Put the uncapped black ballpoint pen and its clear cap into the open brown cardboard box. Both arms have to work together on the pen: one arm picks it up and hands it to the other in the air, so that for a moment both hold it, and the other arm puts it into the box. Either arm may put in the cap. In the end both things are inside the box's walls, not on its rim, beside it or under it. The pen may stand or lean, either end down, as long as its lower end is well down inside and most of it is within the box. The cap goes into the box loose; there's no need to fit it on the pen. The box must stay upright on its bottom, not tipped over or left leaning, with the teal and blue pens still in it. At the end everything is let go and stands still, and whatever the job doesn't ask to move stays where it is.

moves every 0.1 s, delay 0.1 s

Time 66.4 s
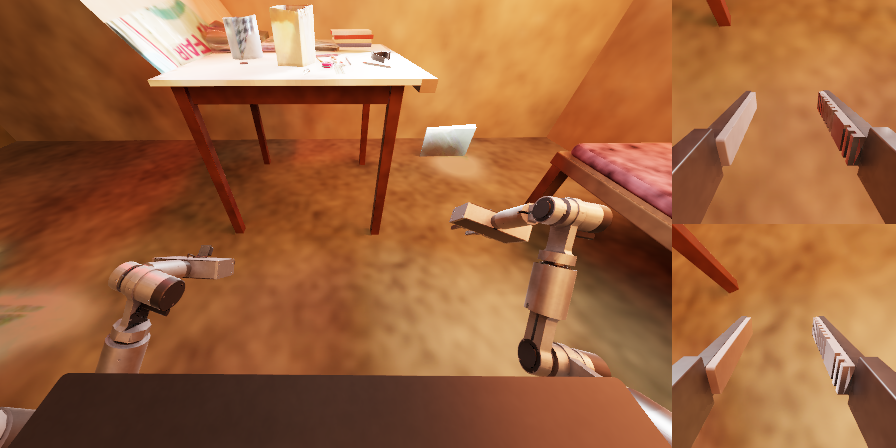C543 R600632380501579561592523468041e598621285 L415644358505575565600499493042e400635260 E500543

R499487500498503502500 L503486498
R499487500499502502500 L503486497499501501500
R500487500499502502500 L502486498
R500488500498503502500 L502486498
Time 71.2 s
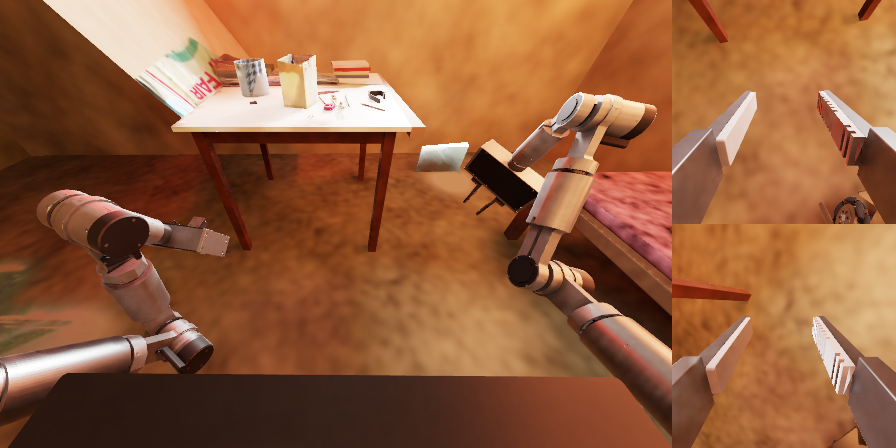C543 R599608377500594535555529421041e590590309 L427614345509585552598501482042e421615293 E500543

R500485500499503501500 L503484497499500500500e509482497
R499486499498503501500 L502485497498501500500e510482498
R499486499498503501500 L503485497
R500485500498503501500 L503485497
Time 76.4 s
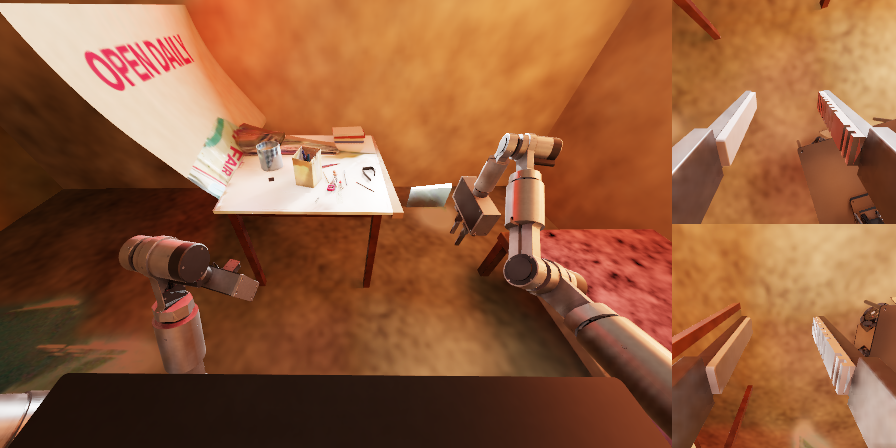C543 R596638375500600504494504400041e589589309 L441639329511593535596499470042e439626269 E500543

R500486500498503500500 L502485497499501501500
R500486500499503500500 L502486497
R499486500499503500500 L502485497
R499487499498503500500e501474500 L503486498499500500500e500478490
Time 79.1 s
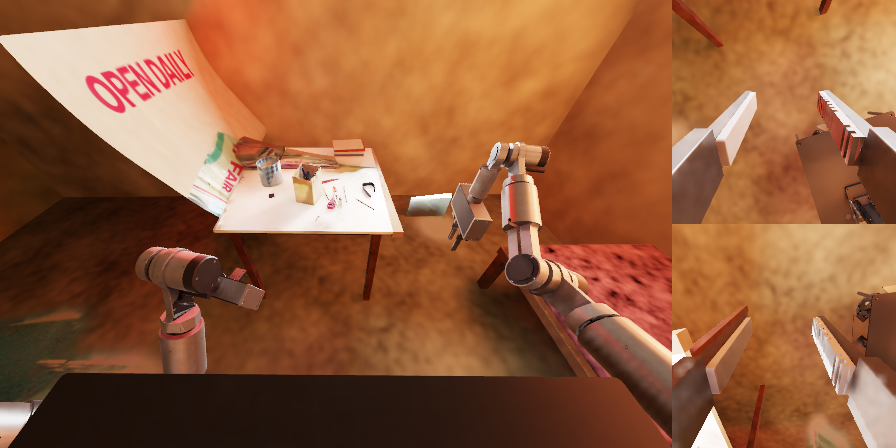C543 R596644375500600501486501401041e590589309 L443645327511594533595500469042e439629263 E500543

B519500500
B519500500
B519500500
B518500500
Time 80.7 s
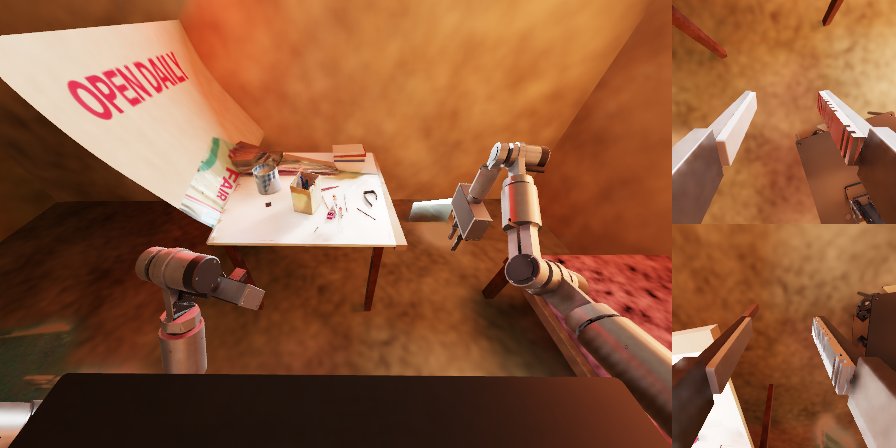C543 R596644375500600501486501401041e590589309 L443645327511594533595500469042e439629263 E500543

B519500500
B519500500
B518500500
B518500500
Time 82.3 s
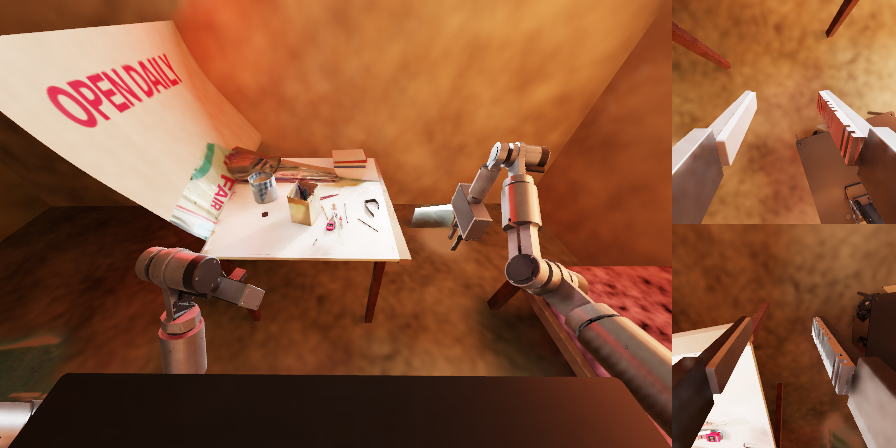C543 R596644375500600501486501401041e590589309 L443645327511594533595500469042e439629263 E500543

B519500500
B518500500
B518500500
B518500500
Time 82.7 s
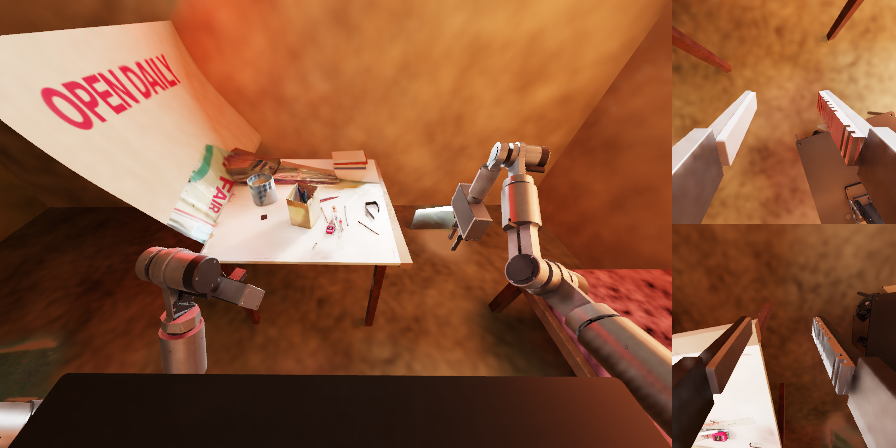C543 R596644375500600501486501401041e590589309 L443645327511594533595500469042e439629263 E500543

B519500500
B519500500
B519500500
B519500500
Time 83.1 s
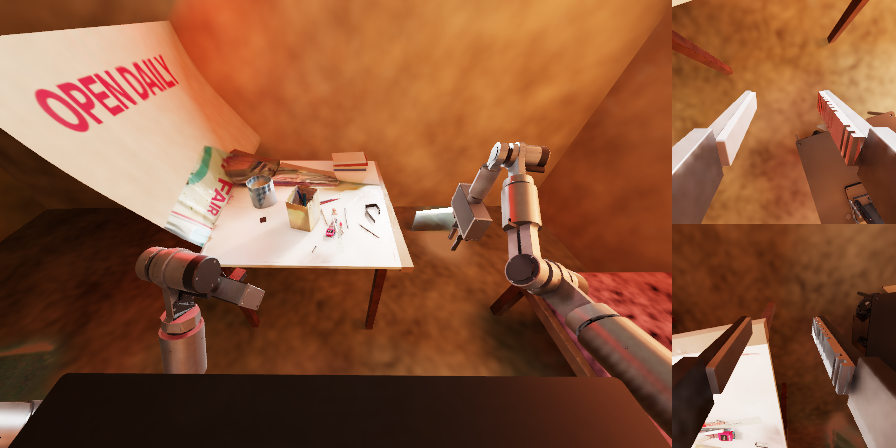C543 R596644375500600501486501401041e590589309 L443645327511594533595500469042e439629263 E500543

B518500500
B518500500
B518500500
B519500500
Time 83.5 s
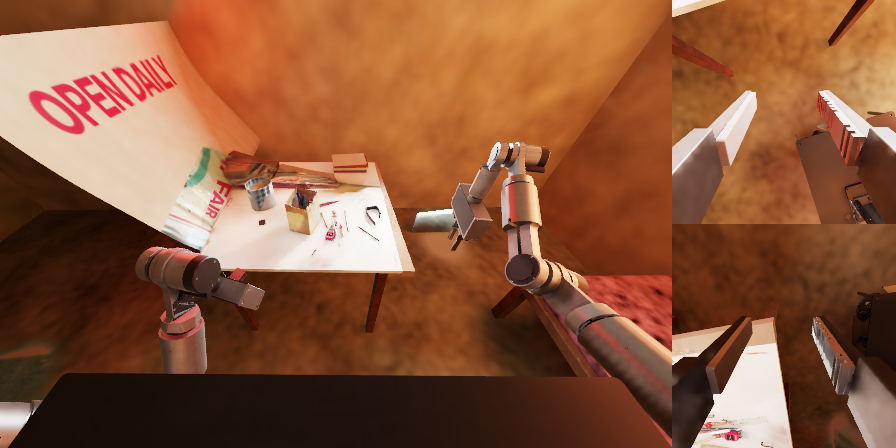C543 R596644375500600501486501401041e590589309 L443645327511594533595500469042e439629263 E500543

B519500500
B519500500
B519500500
B519500500
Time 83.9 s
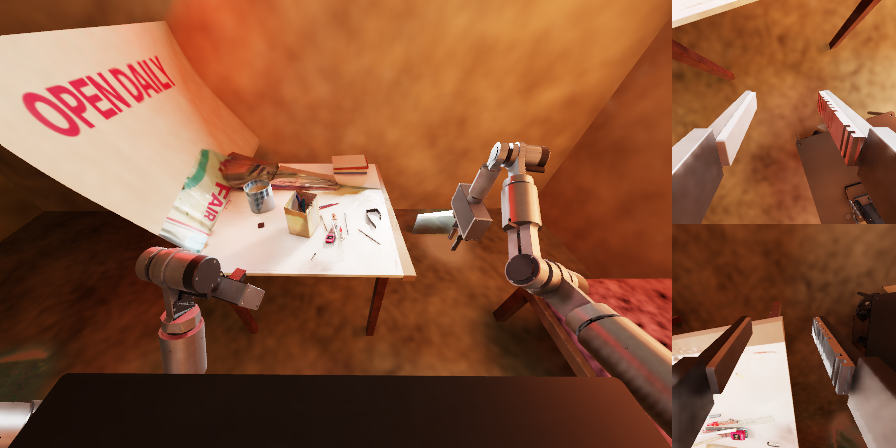C543 R596644375500600501486501401041e590589309 L443645327511594533595500469042e439629263 E500543

B518500500
B518500500
B518500500
B519500500
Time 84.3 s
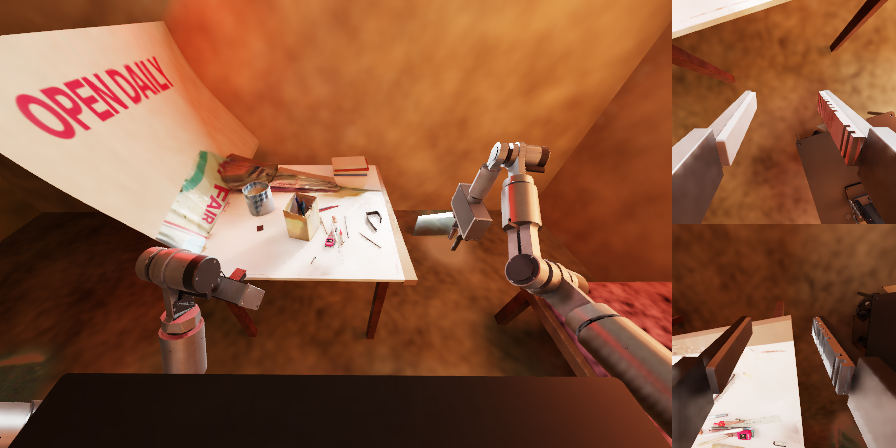C543 R596644375500600501486501401041e590589309 L443645327511594533595500469042e439629263 E500543

B519500500
B519500500
B519500500
B518500500
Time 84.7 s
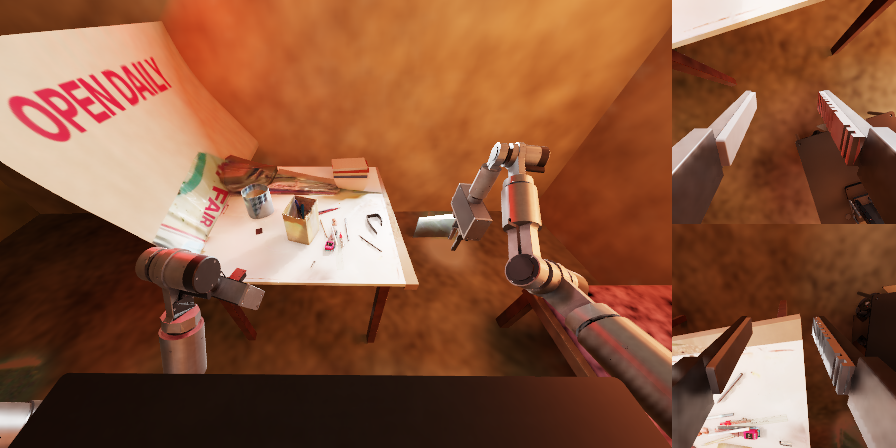C543 R596644375500600501486501401041e590589309 L443645327511594533595500469042e439629263 E500543

B518500500
B518500500
B519500500
B519500500
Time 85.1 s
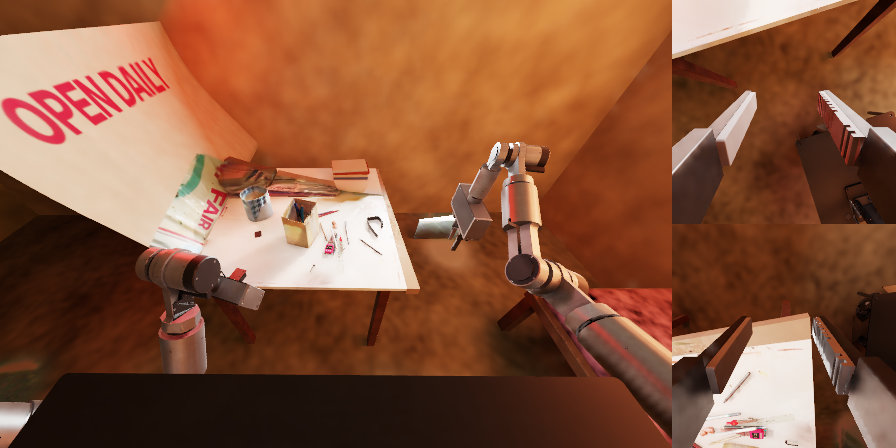C543 R596644375500600501486501401041e590589309 L443645327511594533595500469042e439629263 E500543

B519500500
B519500500
B519500500
B518500500
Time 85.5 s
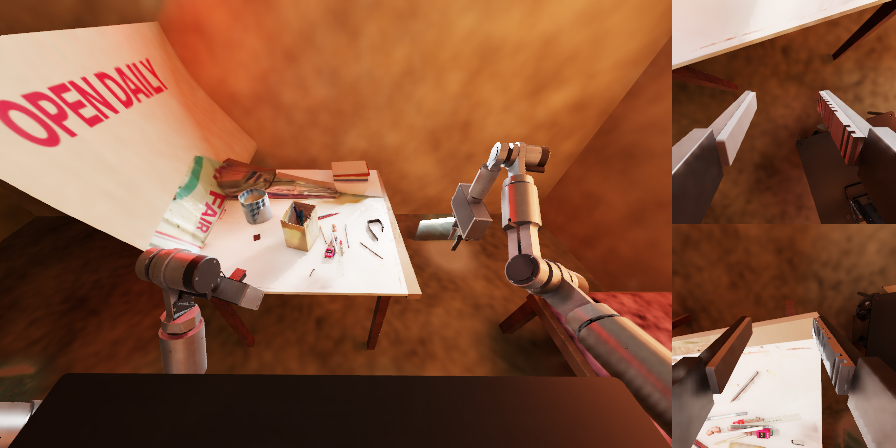C543 R596644375500600501486501401041e590589309 L443645327511594533595500469042e439629263 E500543

B518500500
B518500500
B519500500
B519500500
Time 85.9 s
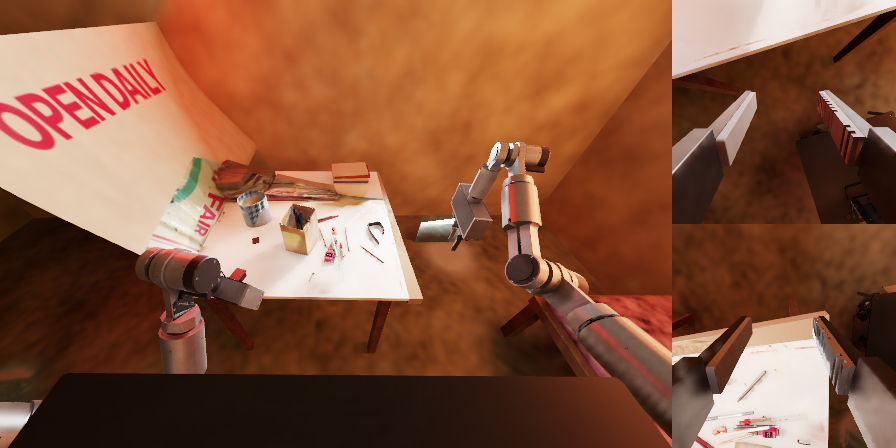C543 R596644375500600501486501401041e590589309 L443645327511594533595500469042e439629263 E500543

B519500500
B519500500
B518500500
B518500500
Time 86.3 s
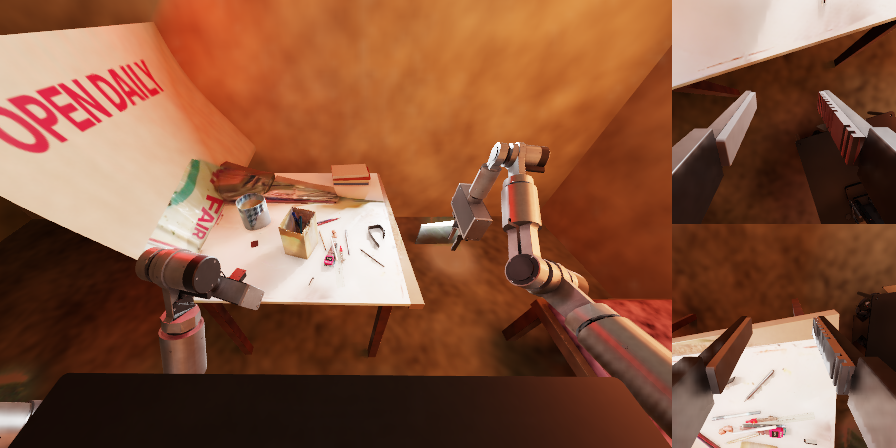C543 R596644375500600501486501401041e590589309 L443645327511594533595500469042e439629263 E500543

B518500500
B519500500
B519500500
B519500500
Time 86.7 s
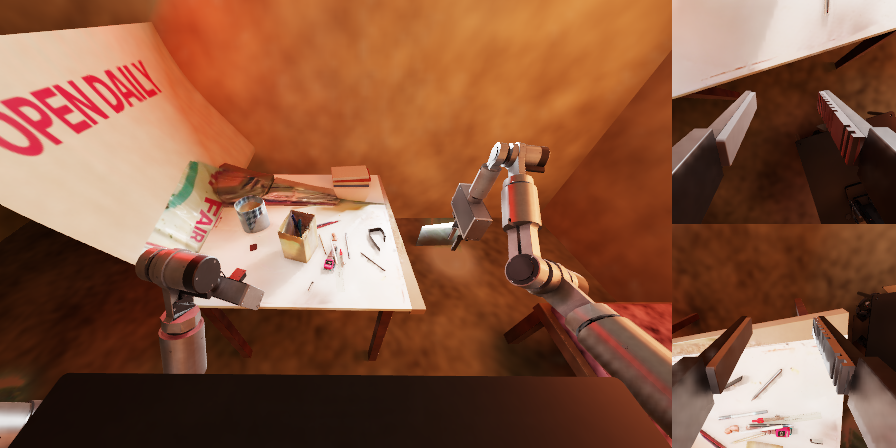C543 R596644375500600501486501401041e590589309 L443645327511594533595500469042e439629263 E500543

B519500500
B518500501
B518500500
B518500500
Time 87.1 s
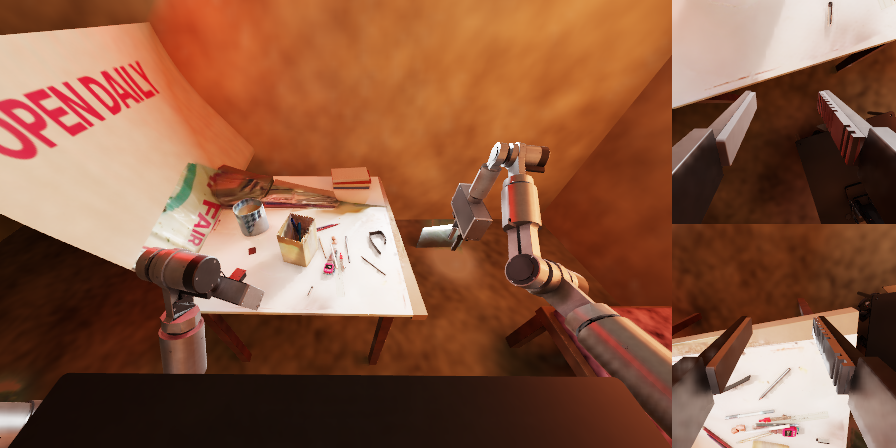C543 R596644375500600501486501401041e590589309 L443645327511594533595500469042e439629263 E500543

B519500500
B519500500
B519500500
B519500500
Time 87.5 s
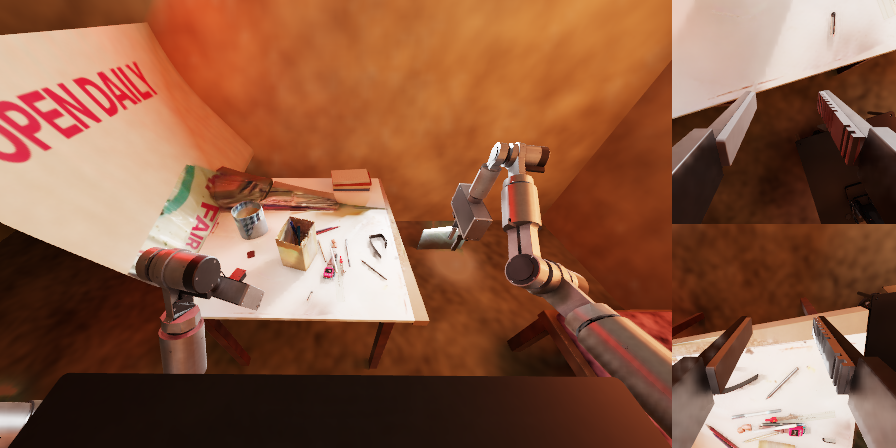C543 R596644375500600501486501401041e590589309 L443645327511594533595500469042e439629263 E500543

B519500500
B518500500
B518500500
B518500500
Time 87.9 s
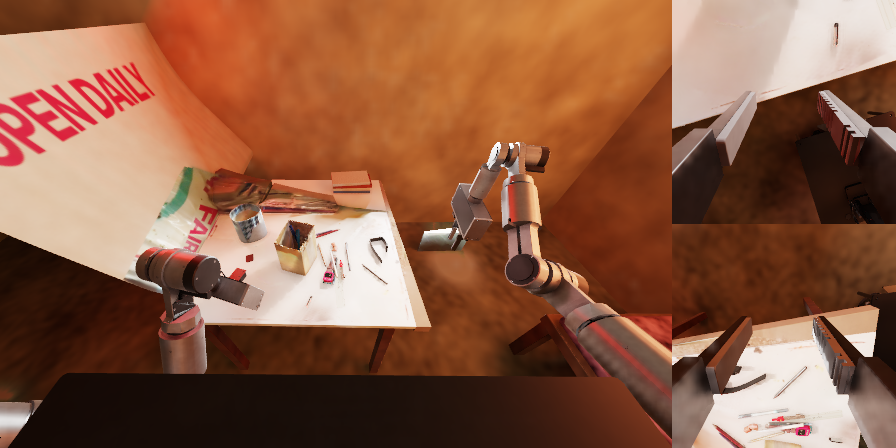C543 R596644375500600501486501401041e590589309 L443645327511594533595500469042e439629263 E500543

B519500500
B519500500
B519500500
B519500500
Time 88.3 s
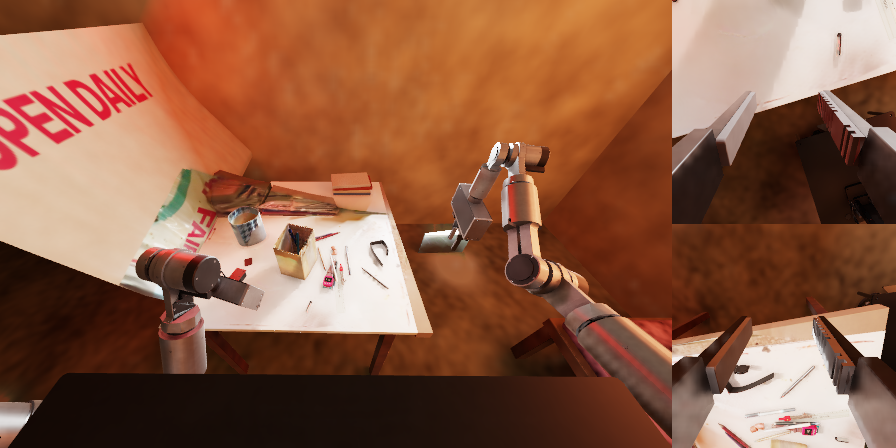C543 R596644375500600501486501401041e590589309 L443645327511594533595500469042e439629263 E500543

B518500500
B518500500
B518500500
B519500500
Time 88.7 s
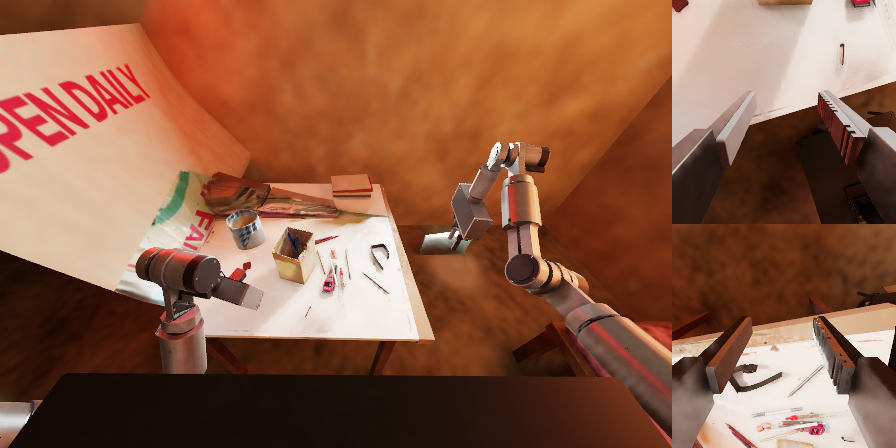C543 R596644375500600501486501401041e590589309 L443645327511594533595500469042e439629263 E500543

B519500500
B519500500
B519500500
B518500500
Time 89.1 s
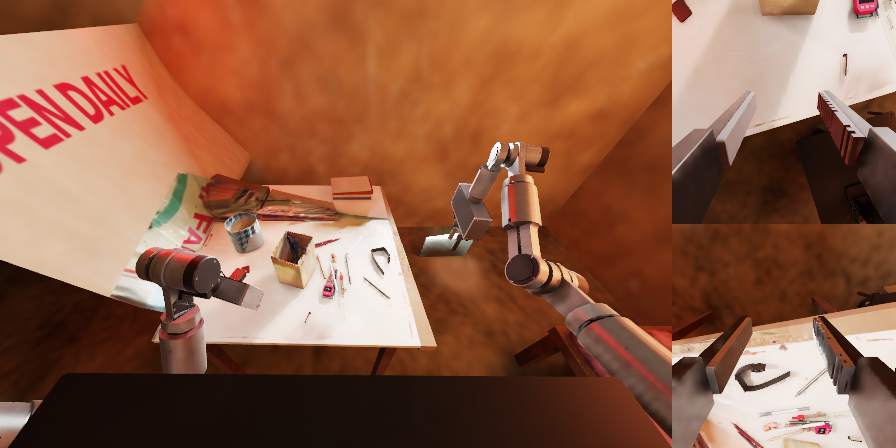C543 R596644375500600501486501401041e590589309 L443645327511594533595500469042e439629263 E500543

B518500500
B518500500
B519500500
B519500500
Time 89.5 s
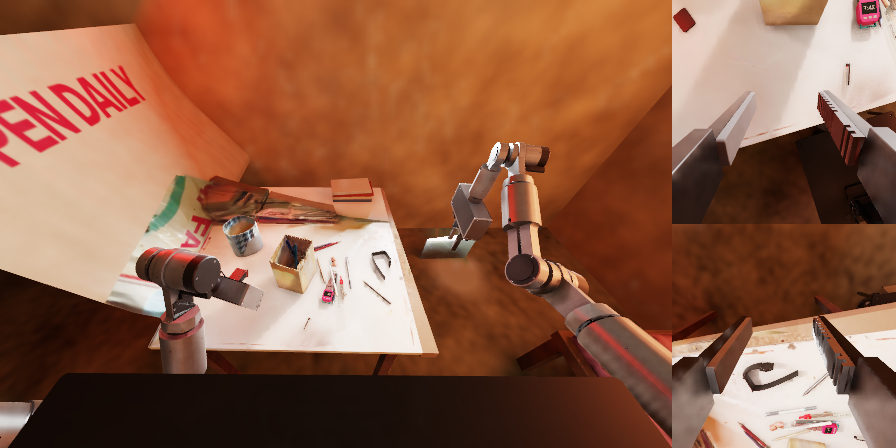C543 R596644375500600501486501401041e590589309 L443645327511594533595500469042e439629263 E500543

B519500500
B519500500
B519500500
B519500500
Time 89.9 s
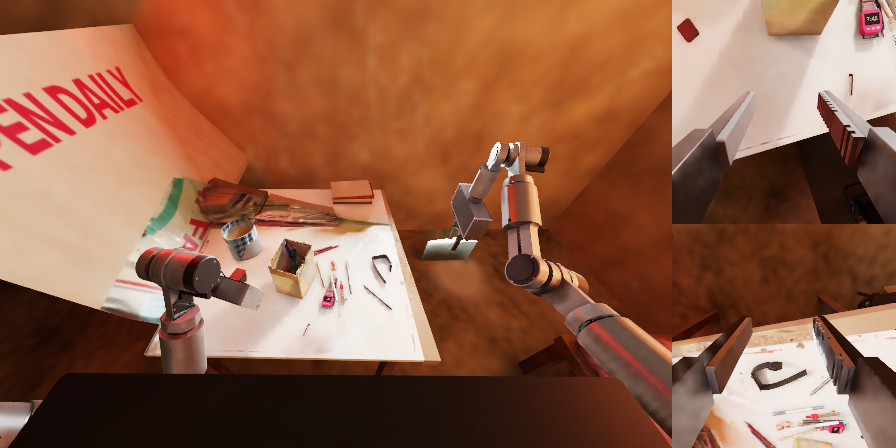C543 R596644375500600501486501401041e590589309 L443645327511594533595500469042e439629263 E500543

B518500500
B518500500
B518500500
B518500500
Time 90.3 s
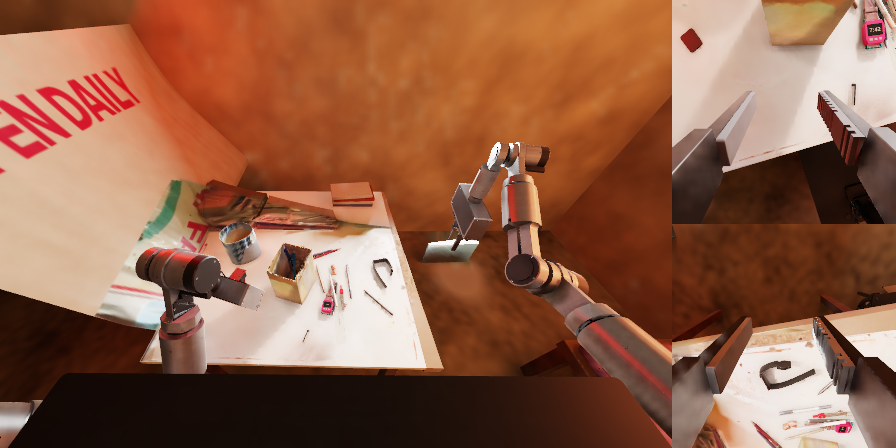C543 R596644375500600501486501401041e590589309 L443645327511594533595500469042e439629263 E500543

B519500500
B519500500
B519500500
B514500500
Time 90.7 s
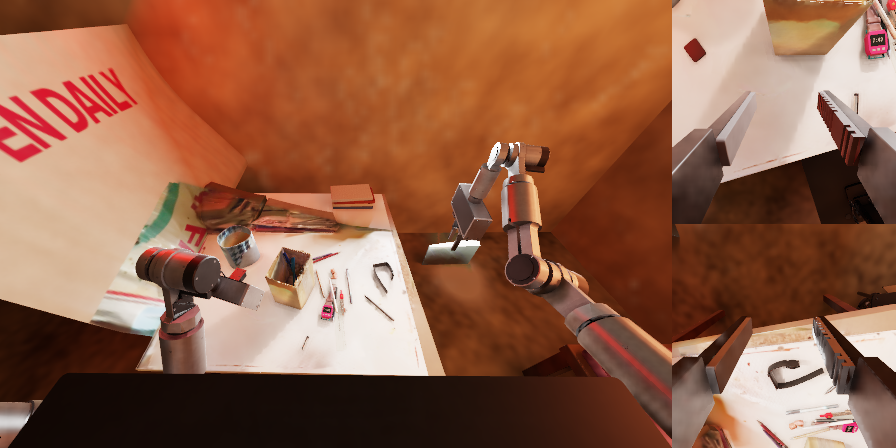C543 R596644375500600501486501401041e590589308 L443645327511594533595500469042e439629263 E500543

B509500500
hold
hold
hold
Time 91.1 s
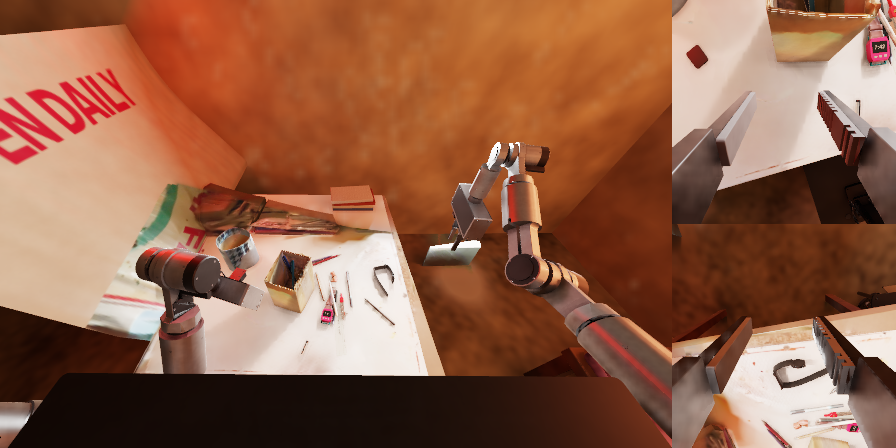C543 R596644375500600501486501401041e590589309 L443645327511594533595500469042e439629263 E500543

hold
L499501501e499500500
L498505504501499501500e496503496
L497511507503497503500e492506489
L496516509504496504500e488510482
L497521510505496504500e485512477
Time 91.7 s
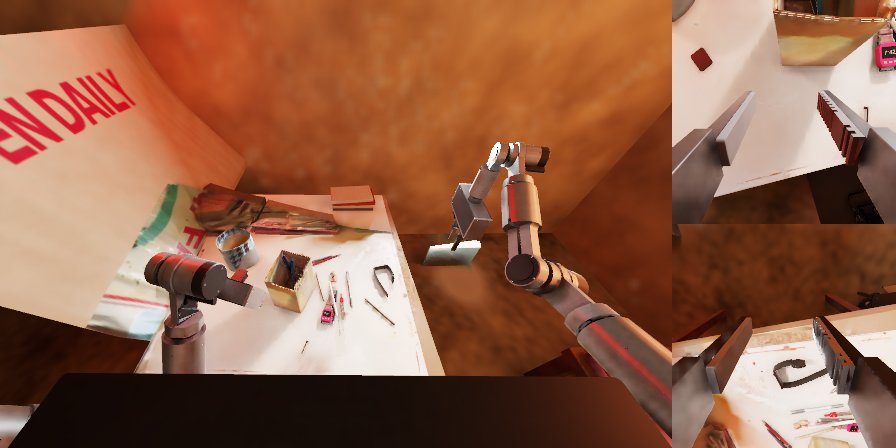C543 R596644375500600501486501401041e590589309 L442650330507593537596504473042e435632258 E500543

L500525510507496504500e482513470
L503528507508497503500e479513465
L509530503509499503500e477512461
L516530498509502501500e477509460
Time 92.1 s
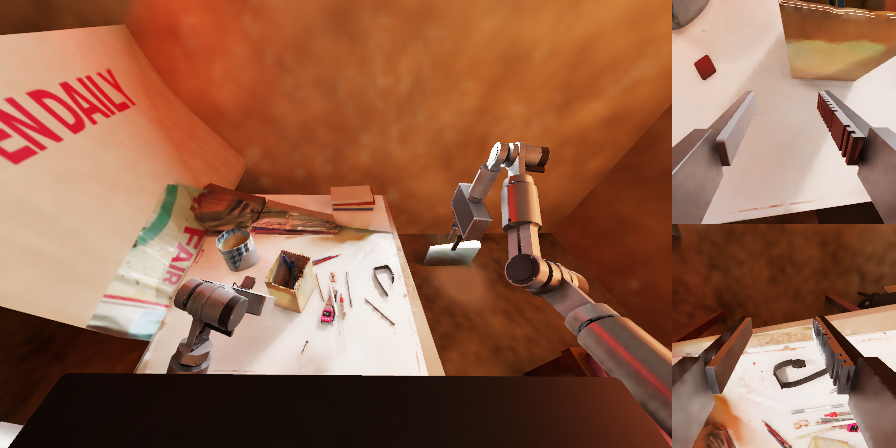C543 R596644375500600501486501401041e590589309 L444661334501588548597511479042e427636245 E500543

L522532491508504500500e476506458
L528531485507505498500e477503459
L534529478506507496500e477500460
L537526471505508494500e478498461
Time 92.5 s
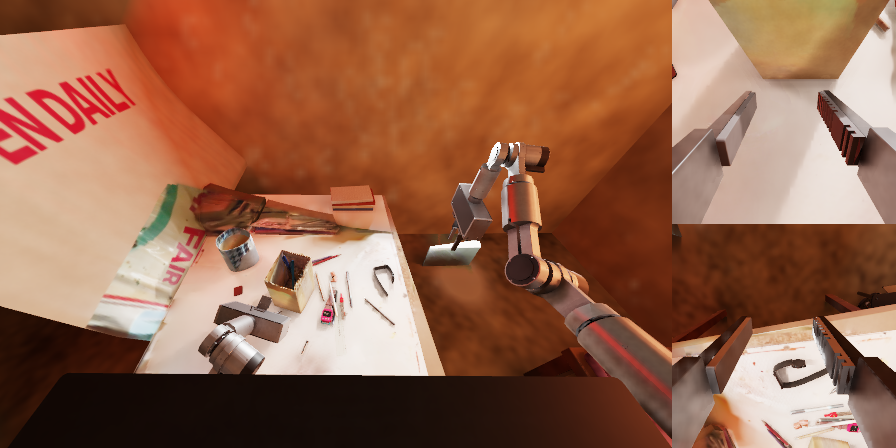C543 R596644375500600501486501401041e590589309 L456674329508581558596510473042e418638229 E500543

L537522468504508493500e480496465
L536519466502507494500e483495470
L531515468501507494500e487495477
L523510475501505495500e489495482
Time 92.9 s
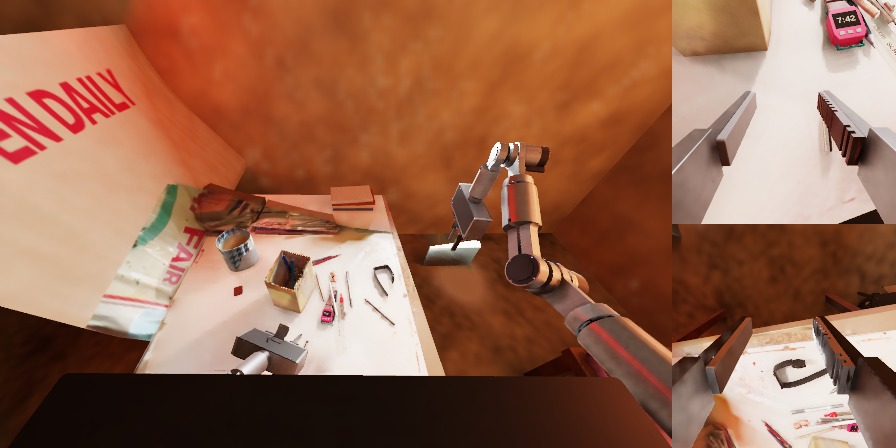C543 R596644375500600501486501401041e590589309 L471682315523577559593501463042e411637217 E500543

L513506484500503497500e494497490
L505501494e498498496
hold
hold
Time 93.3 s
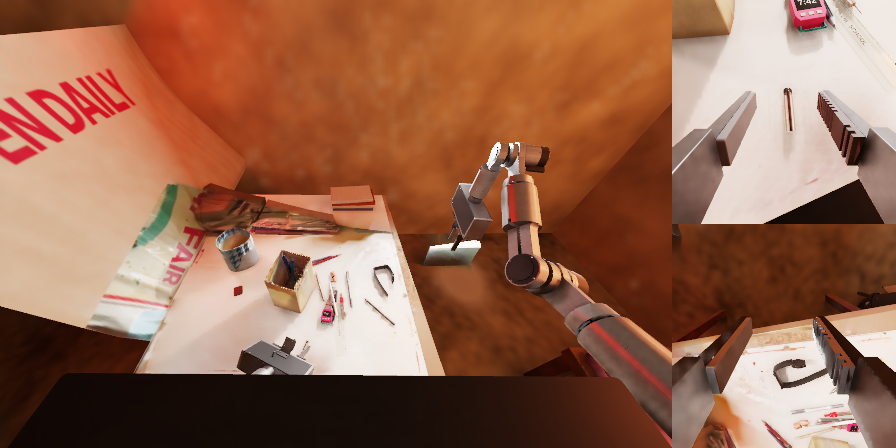C543 R596644375500600501486501401041e590589309 L475683311526577559592499461042e409636213 E500543

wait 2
L500509500500498500500e501499500
L502525499500494500500e501499499
L502528497500494500500e501499500
L501513499e500499500
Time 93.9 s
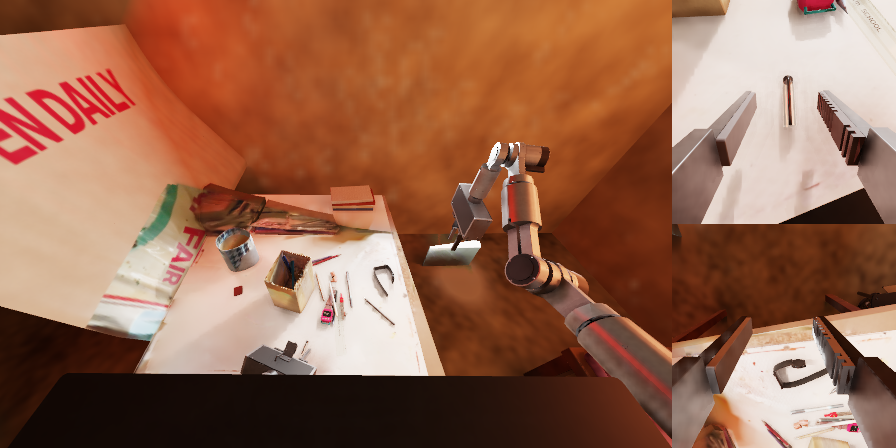C543 R596644375500600501486501401041e590589309 L475690310523577560594499465042e408636213 E500543

hold
hold
hold
hold
L500502501500500500481
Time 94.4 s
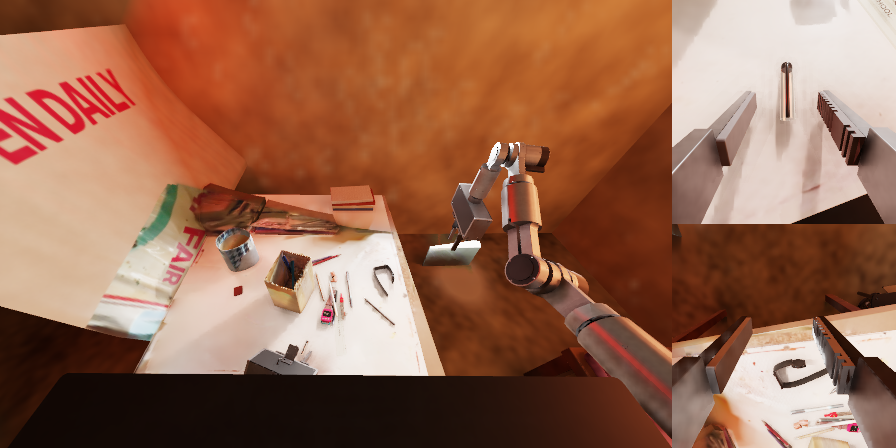C543 R596644375500600501486501401041e590589309 L475692310522577560594499467042e408636213 E500543

L500505501500500500481
L501505501500500500489
L501503501e509497494
L499501500500500500475e508497492
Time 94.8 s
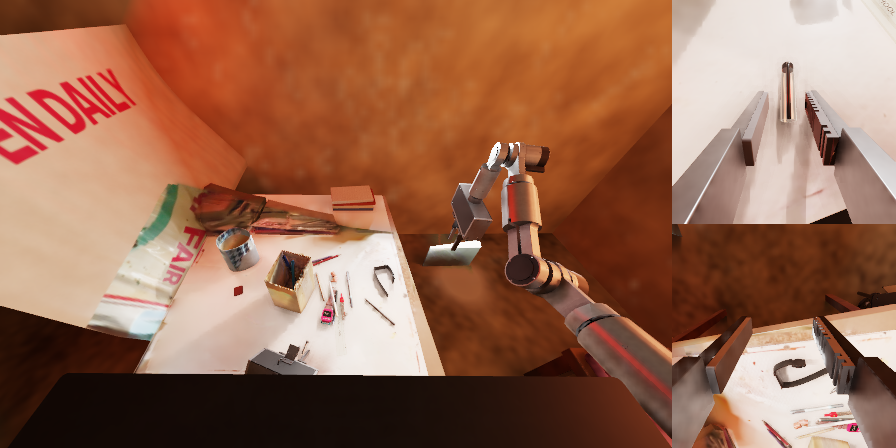C543 R596644375500600501486501401041e590589309 L475693311522576561594499466024e409636213 E500543

L500499499500500500476
L498498501500499500486
L499499500499500500491
L500500500499500500491
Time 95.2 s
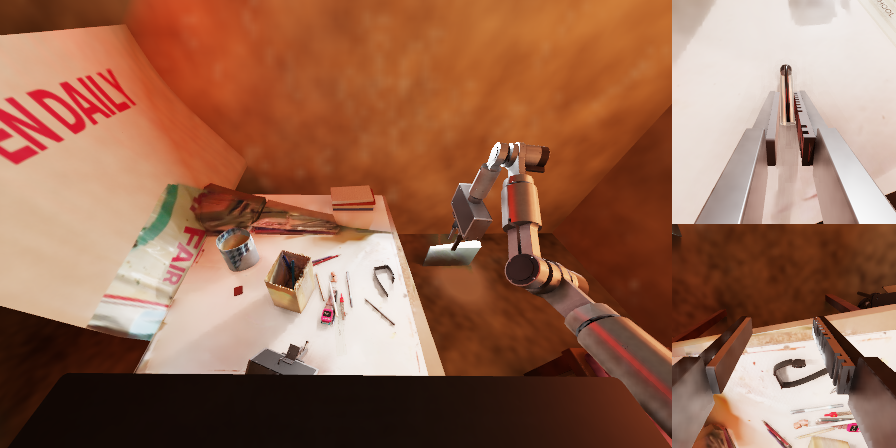C543 R596644375500600501486501401041e590589309 L475693311523576560594499466010e410636211 E500543

L500500500500500500491
L500495500
L500490500
L500488500e511496492
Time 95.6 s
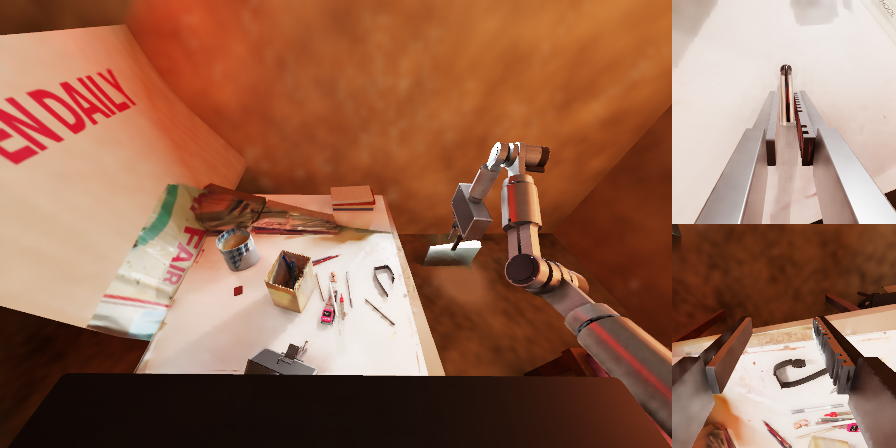C543 R596644375500600501486501401041e590589309 L475692311522577560594499466010e411636211 E500543

L500488499e513496490
L500493499
hold
hold
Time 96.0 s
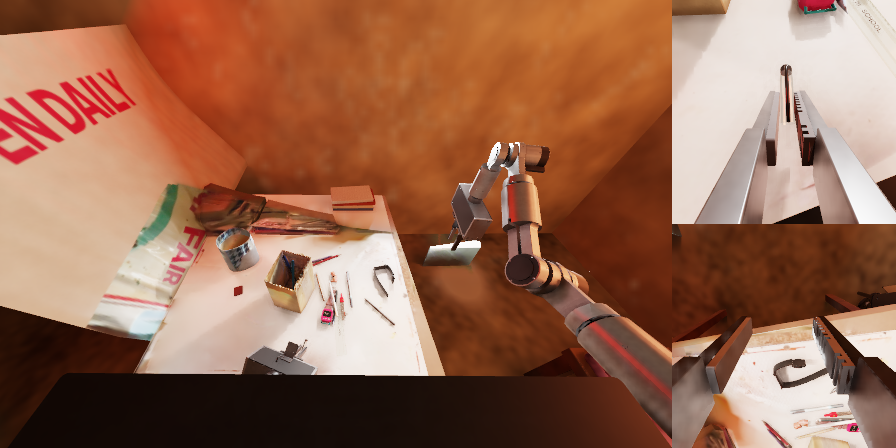C543 R596644375500600501486501401041e590589309 L475689310522577560594499466010e413635210 E500543

hold
L500499503500499500491e502501504
L499498512498497499491e505504514
L499496524496494498491e509507529
L500491534494492497491e512509543
